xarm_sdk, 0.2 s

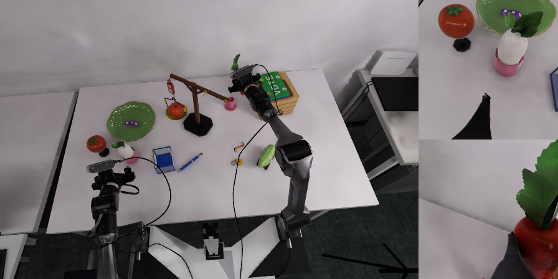R 600 -166 250, 92 20 -34, 28 -93 22, 39. L 208 342 204, 73 17 -66, 22 -98 -1, 76. Camera -148 1 1034, 49 -1 -87, -7 -100 -3
right.set_servo_cartesian([600.2, -165.7, 250.1, 147.0, -66.1, 47.5])
right.set_gripper_position(330)
left.set_servo_cartesian([207.8, 342.5, 204.2, -178.7, -48.6, 11.7])
left.set_gripper_position(650)

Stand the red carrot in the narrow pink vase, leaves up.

right.set_servo_cartesian([613.6, -153.4, 234.2, 157.2, -74.7, 36.9])
right.set_gripper_position(235)
left.set_servo_cartesian([207.8, 342.6, 204.3, -178.8, -48.6, 11.8])
left.set_gripper_position(657)
